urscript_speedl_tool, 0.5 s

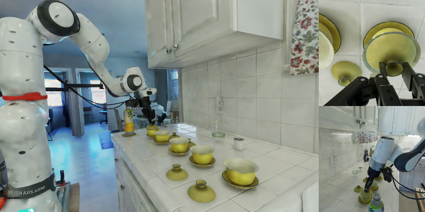R -55 181 944, 27 95 15, -51 1 86, 28. Camera 280, 0 9 100, 100 5 0

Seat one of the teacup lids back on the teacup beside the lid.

speedl(in_tool([0.000, 0.000, 0.000, 0.00, 0.00, 0.00]), a=5)
rq_move(255)
